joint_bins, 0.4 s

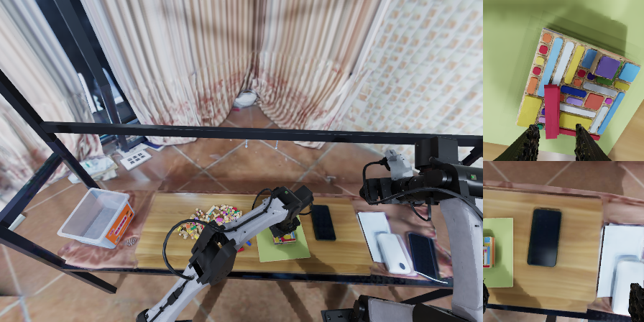R joints -14 76 100 -84 -7 -12, 273 -356 326, 49 0 -87, -1 -100 0, 94. L joints -56 142 133 -73 0 -78, 284 -115 72, 7 -11 -99, 36 -93 13, 27. Camera -48 63 843, 67 -5 -74, -6 -100 1

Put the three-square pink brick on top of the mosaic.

128 128 128 128 128 128 255 143 114 106 127 128 160 94
